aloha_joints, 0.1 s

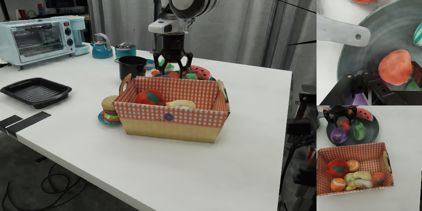R joints -26 43 10 -104 -11 147 -120, 619 -178 41, 1 1 -100, -93 -36 -1, 60. Camera 374 513 316, 35 -81 -47, -92 -40 -1
[-0.448, 0.753, 0.173, -1.817, -0.188, 2.565, -2.097, 0.69]

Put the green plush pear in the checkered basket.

[-0.452, 0.722, 0.178, -1.829, -0.184, 2.545, -2.099, 0.69]
